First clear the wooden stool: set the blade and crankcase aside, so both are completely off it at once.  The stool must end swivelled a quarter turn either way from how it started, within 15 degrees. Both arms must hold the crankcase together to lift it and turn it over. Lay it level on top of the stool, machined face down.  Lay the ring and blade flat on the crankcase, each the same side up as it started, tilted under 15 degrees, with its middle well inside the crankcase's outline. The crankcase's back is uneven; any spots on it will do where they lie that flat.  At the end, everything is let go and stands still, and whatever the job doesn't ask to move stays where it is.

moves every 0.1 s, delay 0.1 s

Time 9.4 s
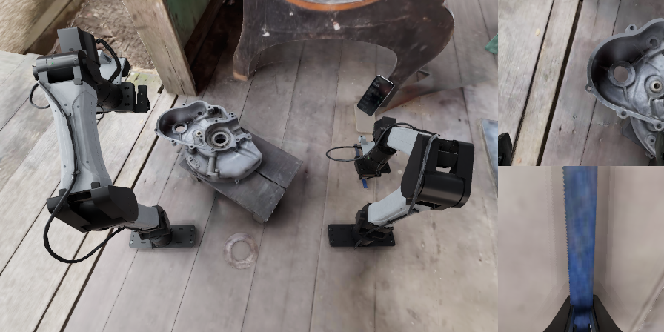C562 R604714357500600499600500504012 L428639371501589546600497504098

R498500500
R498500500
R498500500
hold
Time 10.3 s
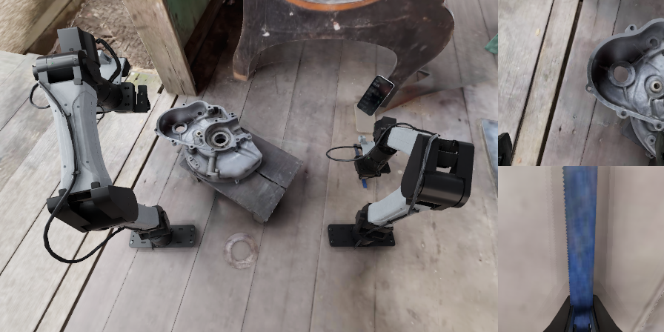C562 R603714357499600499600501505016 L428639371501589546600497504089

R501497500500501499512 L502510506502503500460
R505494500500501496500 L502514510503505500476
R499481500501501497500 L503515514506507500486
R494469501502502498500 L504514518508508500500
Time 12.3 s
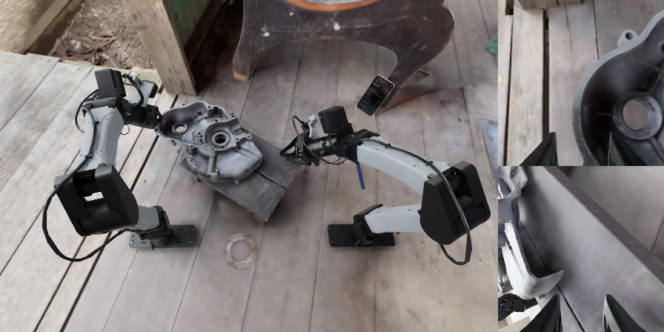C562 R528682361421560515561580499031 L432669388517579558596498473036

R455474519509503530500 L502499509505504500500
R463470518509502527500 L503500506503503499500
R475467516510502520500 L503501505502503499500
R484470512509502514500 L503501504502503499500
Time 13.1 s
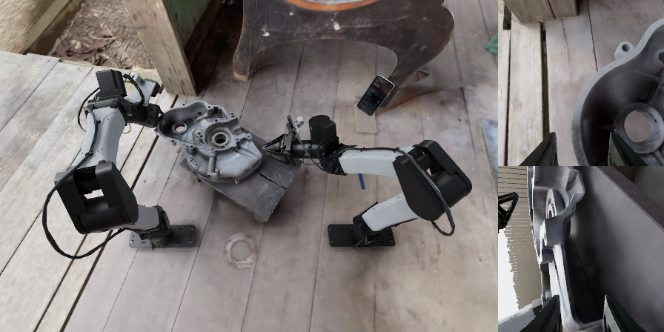C562 R515679365408534519535594503031 L433669391520577561595499469036

R497489504504501503500
R498491504503501502500
R499494503
R499496503
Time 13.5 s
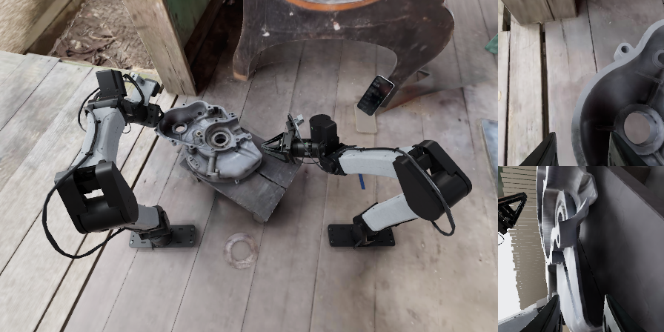C562 R514677366407531520533594505031 L433669391521576561595499469036

R499496503
R499497502
R500497502
R500497502
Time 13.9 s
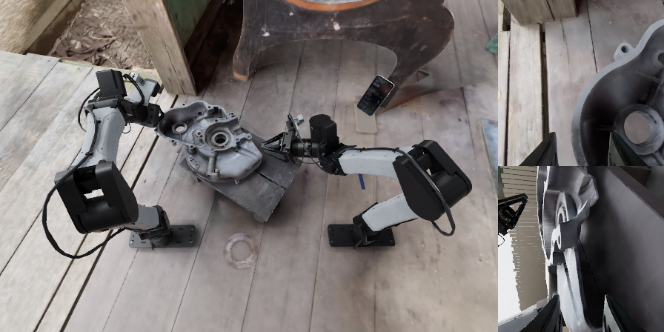C562 R514677366407531521533594505031 L433669391521576561595499469036

R500497502
R500497501
hold
hold
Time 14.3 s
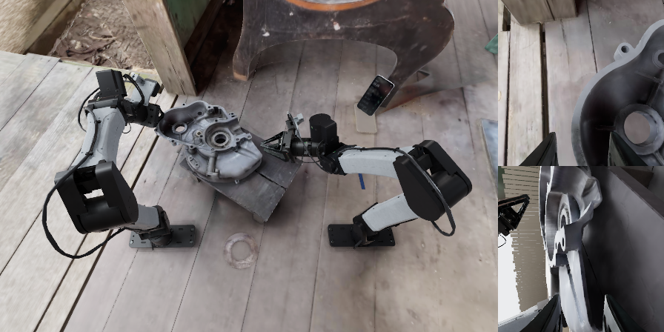C562 R514676366407530521532594506031 L433669391521576561595499469036

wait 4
R498502500 L500502500
R496503500 L500504501
R490504501500499501500 L500509502
R484507502500498502500 L499512505
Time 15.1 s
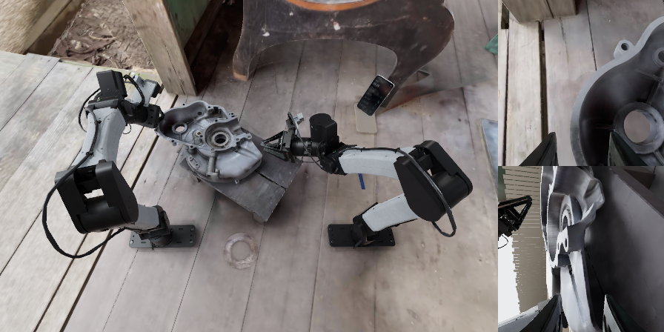C562 R513676367407530521532594506031 L433670390521577561595499469036

R478509503500497503500 L499514508
R476509504500497504500 L498515510
R477506504501497504500 L498513511
R478503504502498505500 L499511511502499501500
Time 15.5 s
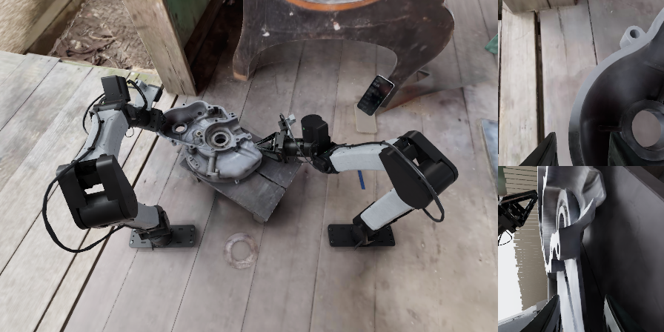C562 R507679367406529518531595506031 L433677391521578559595498469036

R483502503502498504500 L499506510503498501500
R488502502501499503500 L499503508503498501500
R493502502 L498500506502498501500
R495502501 L498498505
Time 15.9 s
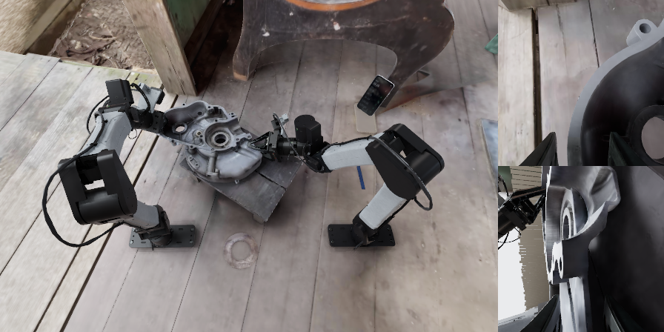C562 R503679368405526516527596509031 L434680393521578559595498469036

R497504500 L498497505
R497505500 L499497504
R498506500 L499496504
R498506500 L498496504
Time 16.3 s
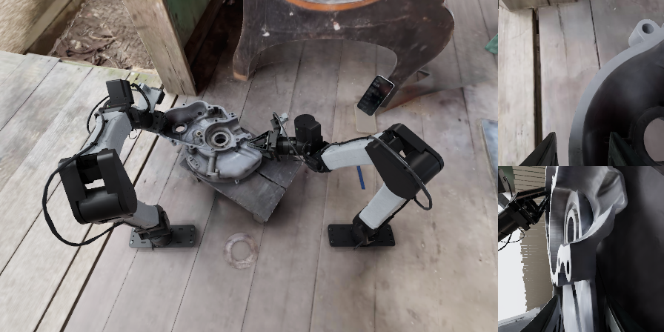C562 R502678368405525517527596509031 L433680393521578560595498469036

R498505499 L498497503
R499503499 L498497503
L499497503
L500497502
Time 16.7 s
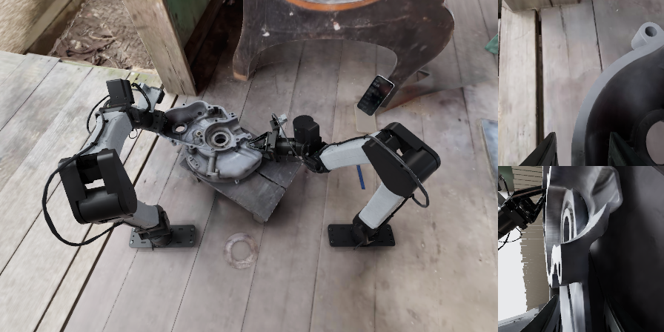C562 R502680368405525516527596509031 L433680393520577560595499470036

L500497502
L500497501
L500497501
hold
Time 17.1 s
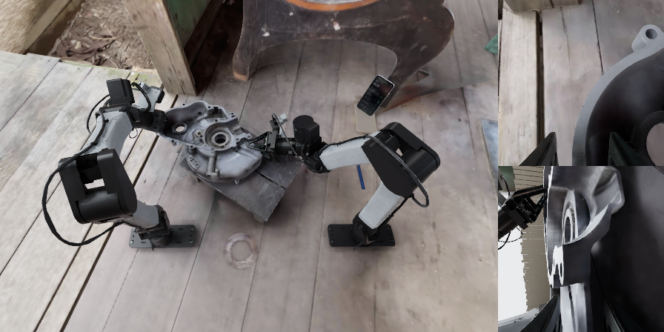C562 R502679368404525516526596509031 L433680394520577560595499470036

hold
hold
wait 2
R500501500500500500469 L500500500500500500463
R500501500500500500469 L500500500500500500463
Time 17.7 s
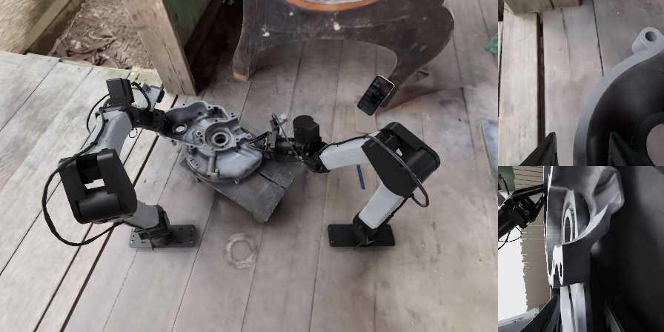C562 R502679368404524516526596510023 L433679394520577561595499470026

R501501499499500500487 L499499500501500501485
R502507500493502498491 L499497501502501502484
R502507501493502498491 L499497501502501502484
R502507501493502498491 L499497501502501502490
R502507500493502498491 L499497501502501502490
R501507500493502498491 L499497501502501502490
R502507500493502498491 L500497501502501502490
R502506501494502498491 L500497501502501502490
R501505501494502499491 L500497501
R501505500494502499491 L500497501
R501505500494502499491 L500497501
R501505501495502499491 L500497501
R501505501495502499491 L500497501
R501505501495502499491 L500497501
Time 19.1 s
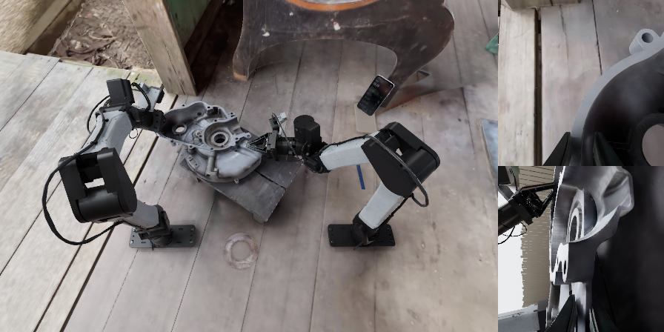C562 R501678368404522516525596515011 L433680394520577560596497471017

R501505501495502499491 L500498501
R501505501495502499491 L500498501
R501505501495502499491 L500498501
R501505501495502499491 L500498501
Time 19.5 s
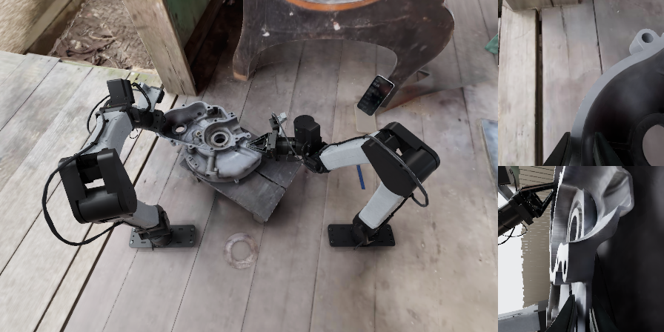C562 R501678368404522516524596515011 L433680394520577560596498471017

R501501501495502498491 L500494500
R501497501495502498491 L500490500
R501487501495502498491 L500480500
R502477501495502498491 L501471501
R509473508497502499491 L508465509
R515471516 L515459519504502500490
R528477531504503499491 L530460538507503499490
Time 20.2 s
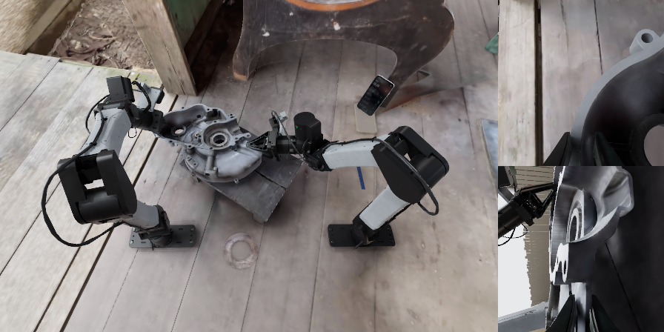C562 R502674366404524512525597506011 L434679391518582555596498472017

R539482544508504499491 L541463555510504498490
R548488553511505499491 L552467567512504497490
R552491556513505498491 L556469570513503496490
R553492558515504498491 L556468572514501495490
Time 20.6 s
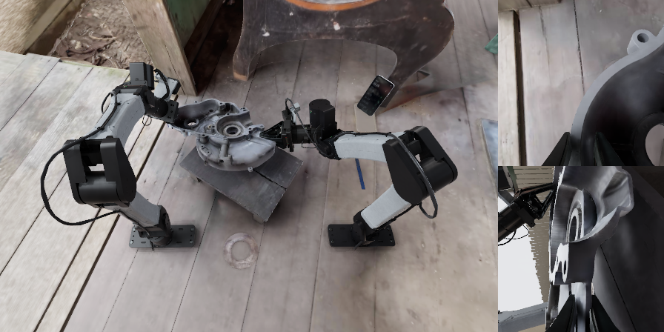C562 R514672375404524511524597497011 L446678400517584551595499469018

R553493560516504498491 L556469573513501495490
R553493559517504498491 L556469573513500494490
R553491559519504497491 L557467573514499494490
R553490559520504497491 L556465572514499494490
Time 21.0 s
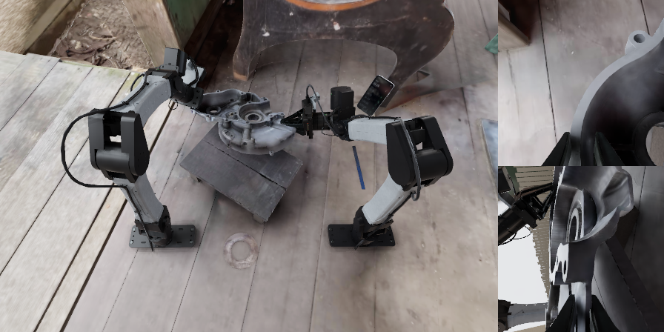C562 R531674389404523513522597492011 L463680416519585550593500464018

R553490558521504496491 L557466570513498493490
R552498555520504496491 L555475566512498493490
R551505551519503496491 L554485560511497492490
R545519545517502495491 L548500552509497492490
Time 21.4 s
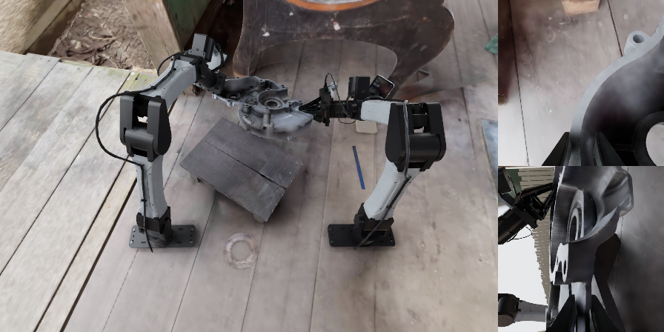C562 R547676404404522517521598495011 L480681433520583553592502461018

R541528540516502495491 L543510547508496492490
R533532532516502495491 L535515538508496492490
R527532528518502494491 L530514534510496491490
R520525523520502494491 L522505529512496491490
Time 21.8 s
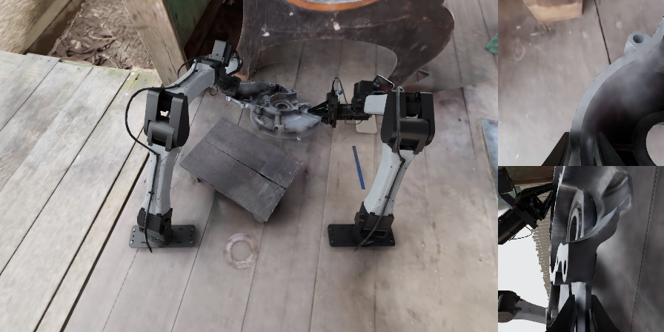C562 R557691412404522517520597491011 L490696441520585549592501460018

R515518523522502494491 L517498528514496491490
R512519519520502493491 L514500524512496491490
R510521516517502493491 L512505519509496492490
R509521513514502493491 L510506515506496492490
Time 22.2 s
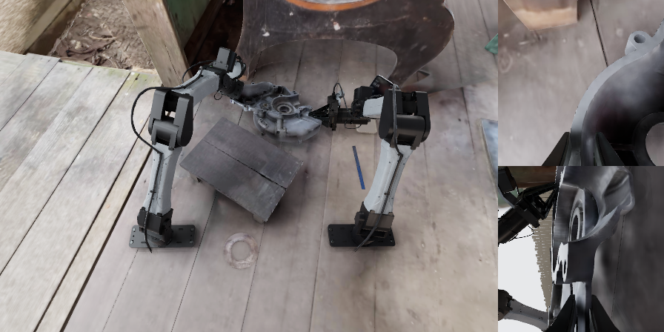C562 R559697414404520519520598498010 L493700445521581555592503460018

R509522510512502493491 L510509512504496492490
R508519508510502493491 L509508510503497493490
R508518507508502493491 L509508509502497493490
R508516506507502493491 L509508508501497493490
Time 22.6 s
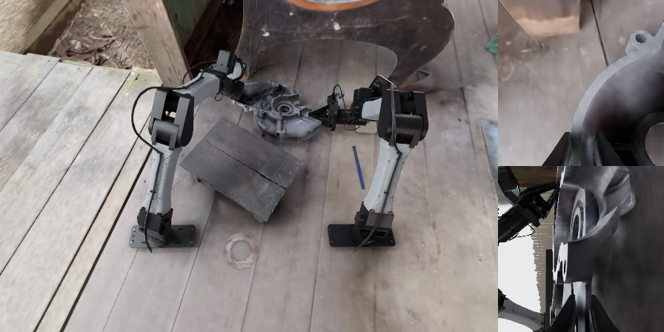C562 R559699416404518520519598503010 L493701447522578558592504461017

R507516505507502493491 L509507507501497493490
R507515505506502493491 L508507507501497493490
R507515505506502493491 L508507507500497493490
R507514504505502493491 L508507506500497493490
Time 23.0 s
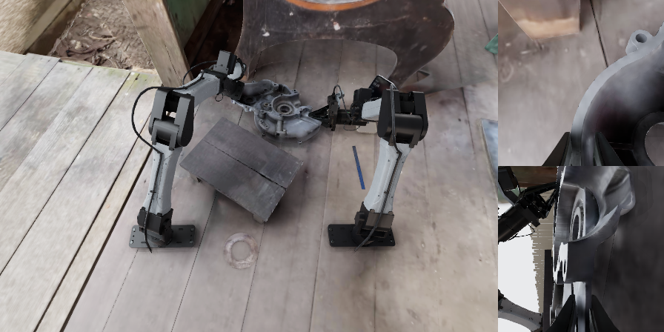C562 R560699416404518520520598505010 L493701447522578559592504461017

R506512504504502493491 L507506506500497494490
R505510503502502494491 L505503505500498495490
R503508502500502495491 L504501503500499497490
R502507501499502496491 L503501502
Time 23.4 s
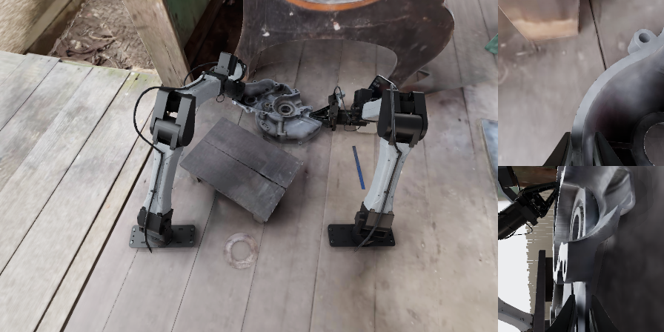C562 R561701417404519521522597510010 L494703448523577559593501462016

R502507501499502496491 L503501502
R502507500499502496491 L502501502
R501507500499502497491 L502501501
R500506500498501497491
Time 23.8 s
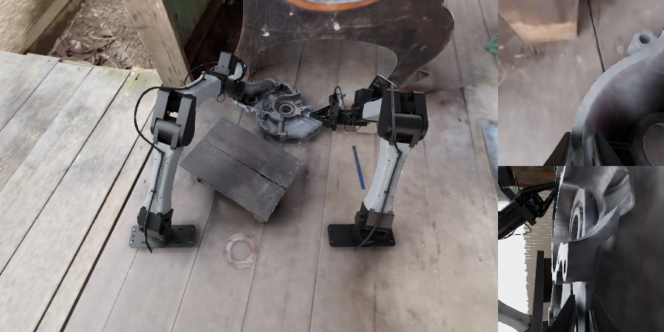C562 R561701417405520522523597511010 L495702448524577560593500463016

R500506499498501497491
R500506499498501497491
R500506500498501497491
R500506500498501497491
R500506500498501497491
R500506500498501497491
R500505500498501497491
R500506500498501497491
R500506500498501497491
R501506500498501497519 L500501500500500500518
R501506500498502497519 L500501500500500500518
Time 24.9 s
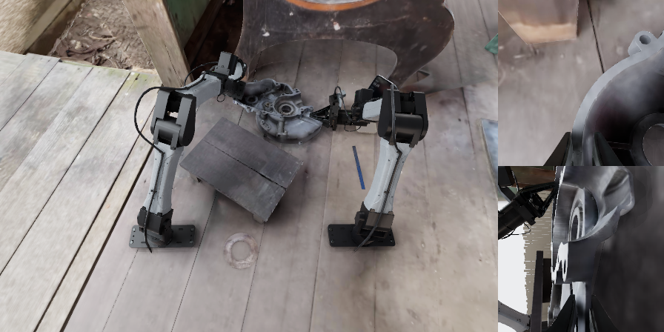C562 R561702417405522522524597509012 L495702449524576560593499463016

R502501500501500499514 L499500498499500500515
R502488503512497503500 L490509491493499503500
R510486501512497503500 L484505488491497504500
R517484499512496503500 L483496488491497504500
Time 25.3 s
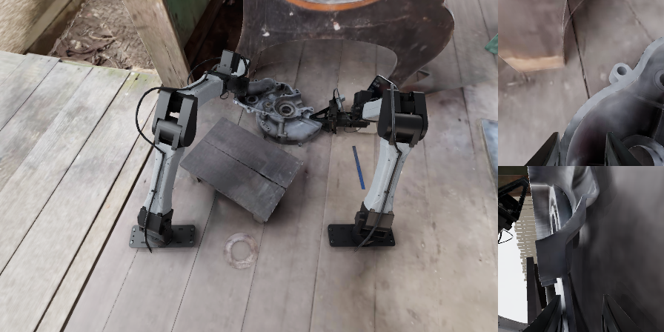C562 R562706416407529523529596496029 L500697452529570565592498461032

R525478494515495501500 L481486481490497505500
R532472491518494500500 L480478475489497505500
R531461485526488496500 L478465459488497505500
R525450482533482492500 L477452448490497504500
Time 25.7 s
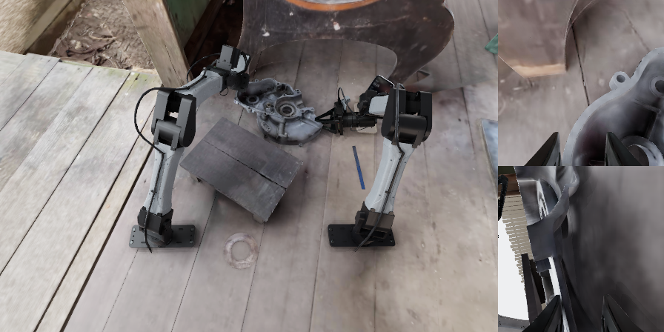C562 R569705412409537519535593488029 L500692451529571565592498461032

R515438479539472492500 L472454433487491501540
R506426479543465495500 L468468422482485497540
R495421482547457499540 L460497418473475492524
R486427481547453501540 L453520416466466488505
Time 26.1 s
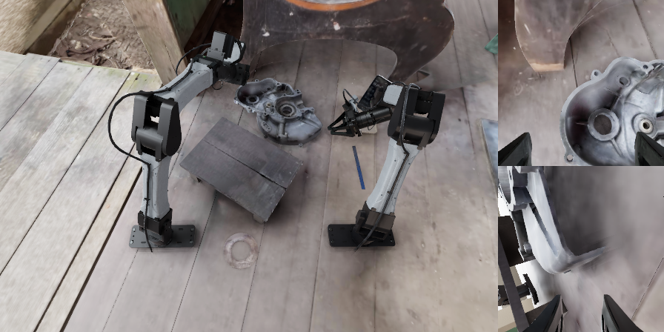C562 R578701399416555496555584502038 L497670437531569566594490466072

R472441477547449500528 L448534415461458485500
R460449471544447499508 L446537413459453484500
R452454465542447498500 L445532412460450484500
R450460463540448499500 L443528411462447484500
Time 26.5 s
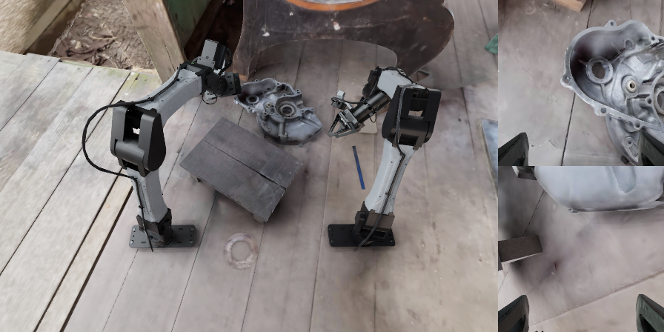C562 R576694386439572468555568549075 L489673418526580554594467504075

R450467466540450500500 L443526409462445486500
R449475475542451502500 L445527407462445487500
R446481483545452506500 L446527406462444488500
R441485491547452509500 L446529404461443489500
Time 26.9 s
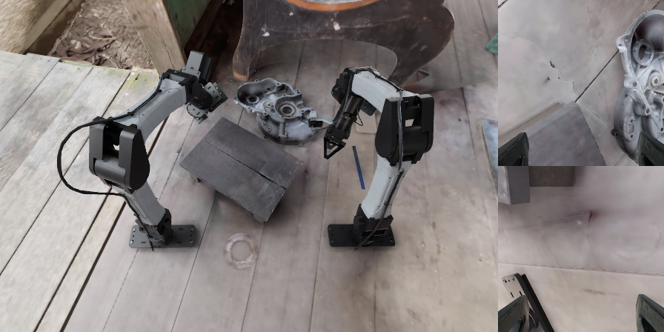C562 R568689364480587455531549582075 L476674401520588543571457555075

R439487498544456514500 L447527402461442491500
R437488503540461518500 L448526400461442492500
R440489511531471522500 L452525401462445494500
R443489515523478526500 L455523403462448496500
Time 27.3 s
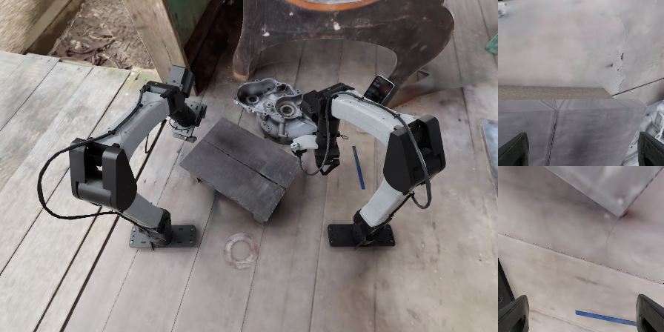C562 R563689354513597479496522597075 L463678384516594530525467591075

R446488519516485529500 L464520416466459499500
R448487517511488531500 L471518426470468500500
R448486515509490532500 L480515440475480502500
R447486513507490532500 L484513448478488503500
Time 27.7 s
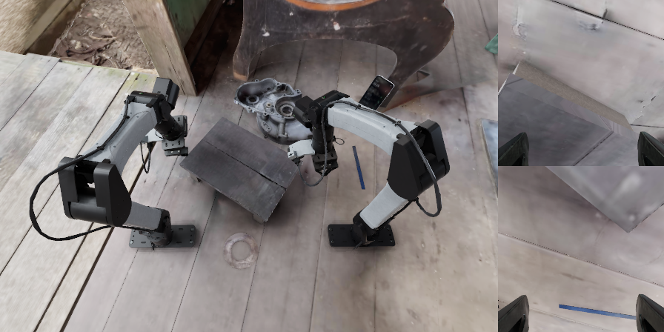C562 R563690355518598489488513598075 L453681372513597520486482597075

R447486512506490532500 L487511454480493503500
R446486511506490533500 L487511456481496503500
R448487511505490531500 L487511457481497504500
R451490508503491529500 L487511457482497504500
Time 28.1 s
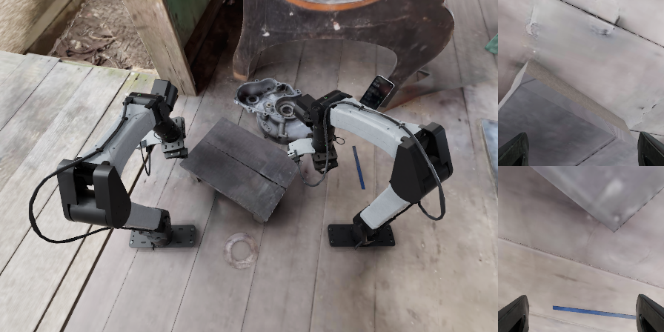C562 R562688356514599494486508599075 L452682370513597518481485597075

R457495506500492525500 L490510460483498504500
R462497504498494521500 L492507465485499503500
R468498501497496518500 L493504473488499503500
R474498499497498515500 L495503478490500502500
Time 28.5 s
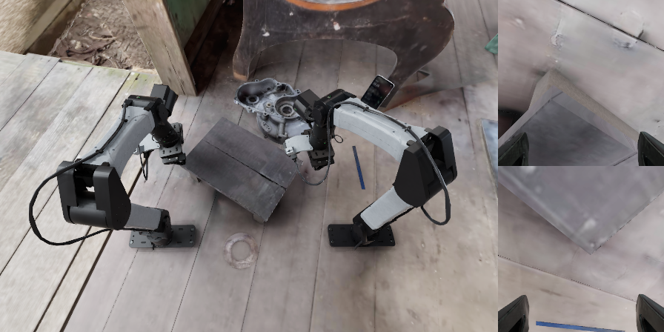C562 R556687359503600499479501598075 L450684365512599511479492597075

R481500496496500511500 L496502482492500502500
R487500494495500508500 L498501487494500501500
R491501493496501505500 L499501491496500501500
R495501494496501503500 L500500496
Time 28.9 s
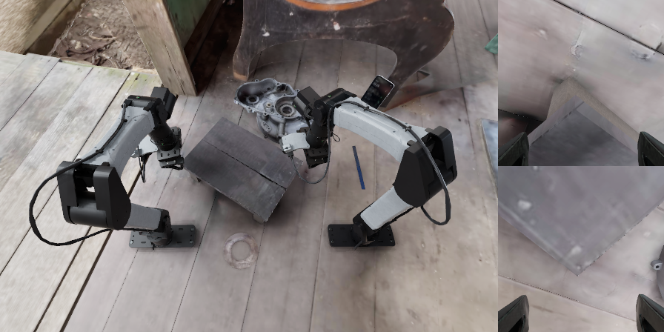C562 R551686360494600499477499597076 L449685361510599504479498598075

R498501496497501502500
R500501497
R501501498
R502501499
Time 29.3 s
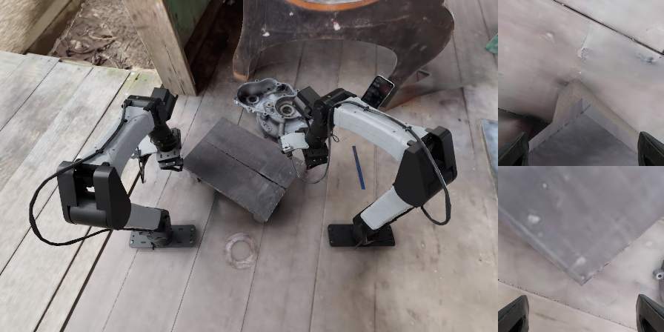C562 R549686359490599497477501597076 L449685359509600503479499598075

R503501500
R503502500
R503501499
R502501499
R502501499
R502501499
R501501500
R501501500
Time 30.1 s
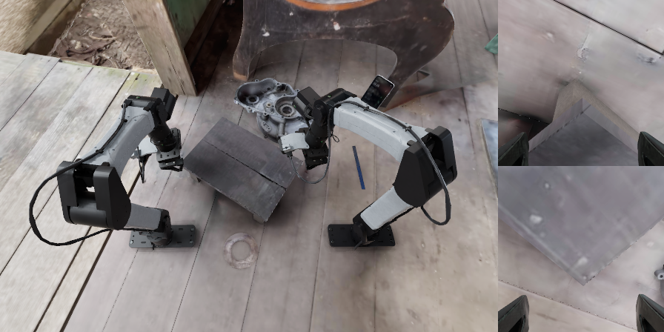C562 R549686358491599496477501597076 L449685359509600503478499598075

hold
R501506500501500498500 L500504502
R501510500501500497500 L500509502501501501500
R501522501501500495500 L500521502500501504500
R500532502502500494500 L500532501498500506500
R496535502503499494500 L502536502498500507500
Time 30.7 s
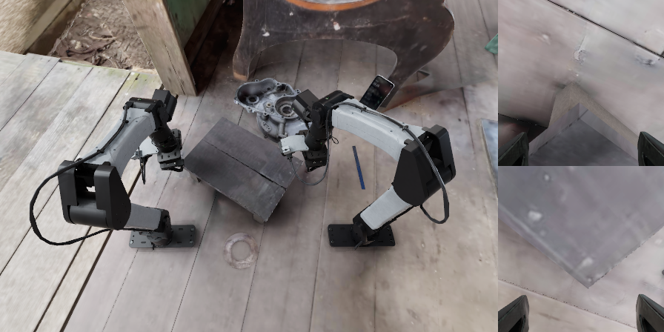C562 R551690358494600495478504597076 L449688360508600503478499598075

R493533504505500494500 L504534504499500507500
R487521504506501497500 L508524508501500505500
R484513503506502499500 L511515510502500503500
R485506500505504500500 L511508513502502502500
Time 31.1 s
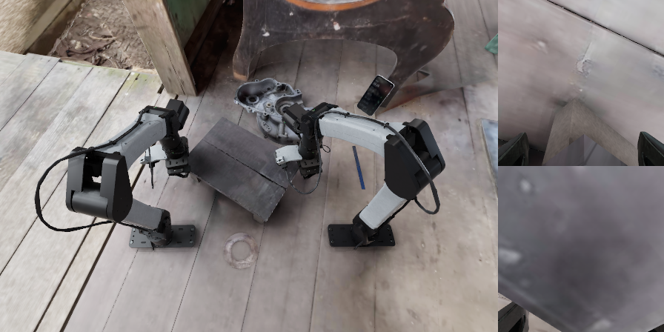C562 R549699356501600495478505597076 L451697360502600501480499598075

R487503496503506500500 L510505514501504502500
R490503492502508500500 L509502518500506501500
R489503488501509501500 L510500524502508500500
R488503484500509502500 L512500530504511498500
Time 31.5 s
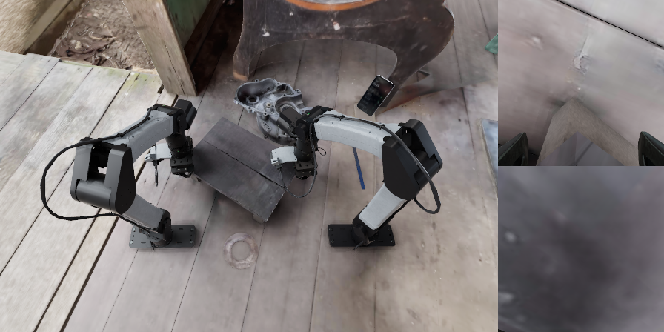C562 R547700356504600499485501599076 L452698361498600497483503599076

R488503480499509503500 L515500535506513497500
R489502475498510504500 L518499542508515496500
R489502469496510504500 L520499547510517495500
R488502462496514505500 L525500552511520493500
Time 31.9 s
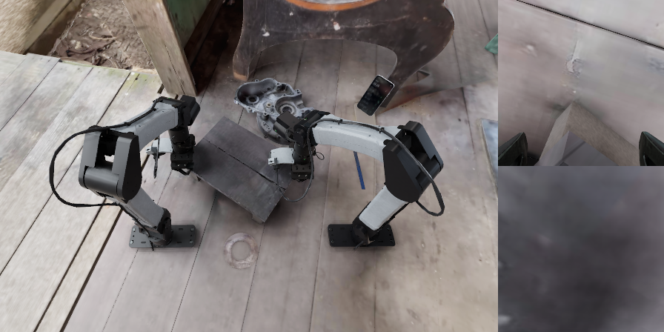C562 R546700354506600503498497600077 L452698363494599491493508599077

R487502457495517506500 L529500556511523492500
R484502448495522507500 L537500559511527491500
R481502442494525507500 L543500560511530490500
R475501436494528508500 L550501557511532489500
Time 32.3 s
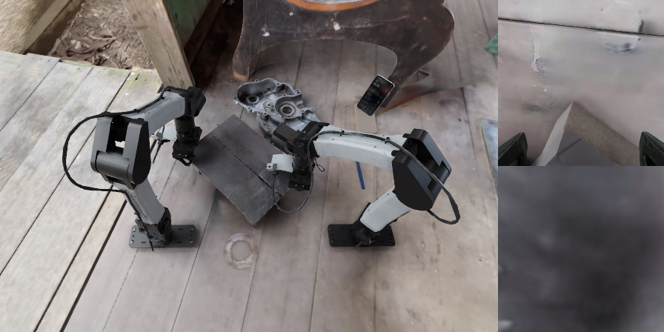C562 R546700345509599505518493598077 L455698372491599491514510598077

R470501434493530509500 L555501551510534488500
R463500433494532511500 L559501543508534488500
R458500435494533512500 L561502536507534487500
R453500439495534513500 L564502529505534488500
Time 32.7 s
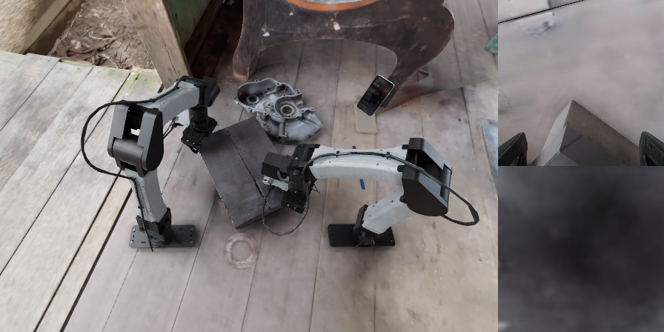C562 R543700328513599505543490590077 L465697383490599497545508589077

R449500444495535514500 L567503524503534488500
R448499453496536514500 L572503521502534489500
R448499459496535515500 L577503518501533489500
R451498468497532515500 L581504514499531489500
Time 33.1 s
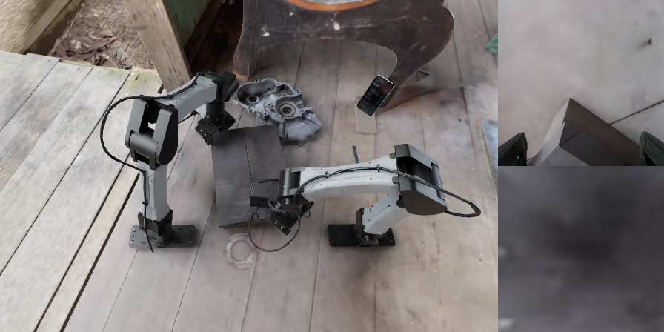C562 R537701313515599503569487571077 L479697389491600501571506571077

R455498474498530515500 L583505510498529489500
R461498480499526515500 L584505504497526489500
R467497483500524515500 L585505498497524489500
R474497487501521514500 L585506492496522489500
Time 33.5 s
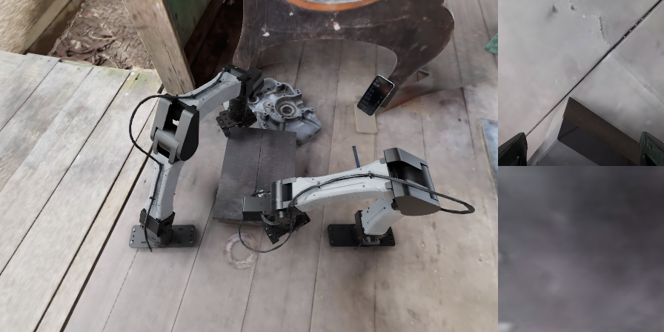C562 R532701305514599499587489549077 L497696394491600505587505549077

R480497489501519513500 L585507487495520490500
R485497491501516511500 L576509482494517490500
R489496494501513511500 L568510479493514491500
R489497496502509510500 L552511477492510491500
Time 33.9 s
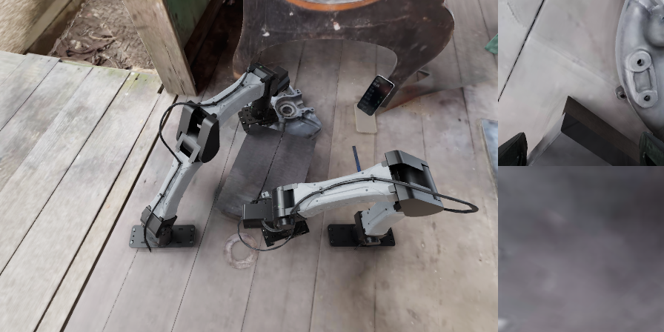C562 R530701301509600497594492532077 L515695396494599509594503533077

R490497499502505509500 L540512477491507492500
R491497497502501507500 L524513482491503492500
R493497495502498506500 L515512488491501493500
R495493490503494506500 L504509495490498492500
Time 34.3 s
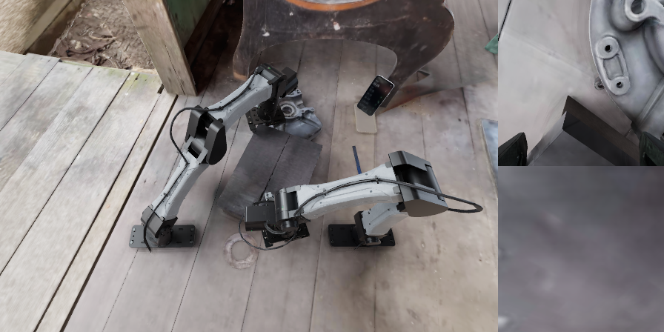C562 R529701300506600497596495526077 L520694395495599509596502529077

R498489487503492506500 L492504502490496492500
R499476489506494507500 L490492505491496490500
R500464493508496507500 L489479506494497490500
R498458499509498507500 L492473503496499490500
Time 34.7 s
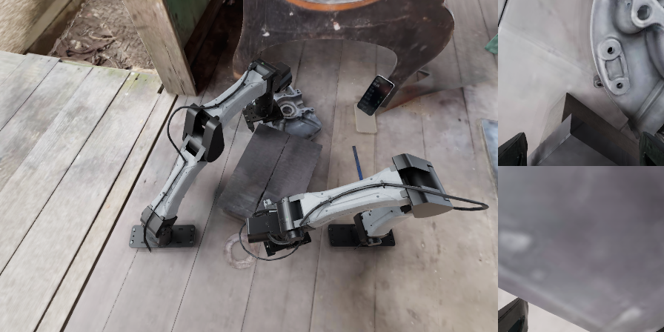C562 R529698295504600499594497533077 L518692397503600504594496533077

R499459504509500506500 L497474497497501491500
R502473507508501503500 L500484492497502494500
R504484508507500502500 L502487492498503495500
R503491507506500501500 L502487494500503496500
